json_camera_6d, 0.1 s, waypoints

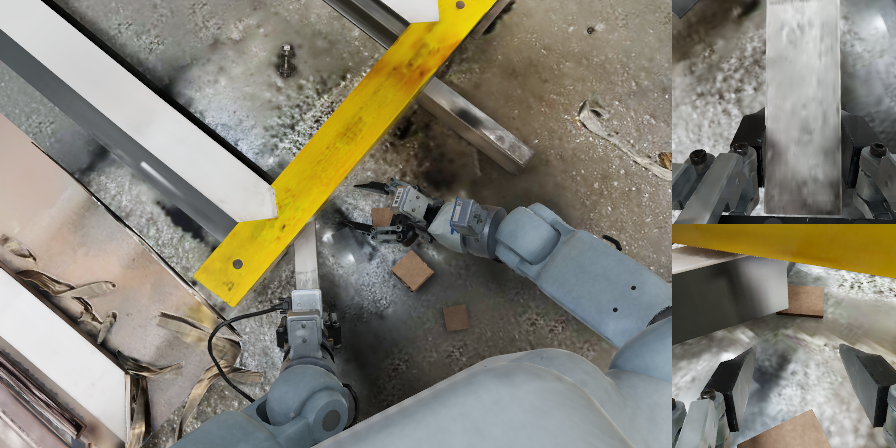R 28 -30 1322, -83 -18 53, 31 -93 17, 58. L -40 129 1285, -2 -30 95, 100 -7 0, 33. Camera 1331, 0 -19 -98
{"right": {"position": [0.028, -0.030, 1.322], "rotation": [-0.460, -0.310, -0.832, 0.314, -0.933, 0.174], "gripper": 0.058}, "left": {"position": [-0.040, 0.129, 1.285], "rotation": [-0.066, -0.951, -0.301, 0.998, -0.070, 0.003], "gripper": 0.033}}

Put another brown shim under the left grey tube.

{"right": {"position": [0.055, -0.019, 1.313], "rotation": [-0.512, -0.252, -0.821, 0.183, -0.966, 0.183], "gripper": 0.059}, "left": {"position": [-0.036, 0.101, 1.291], "rotation": [-0.106, -0.948, -0.298, 0.993, -0.118, 0.020], "gripper": 0.000}}
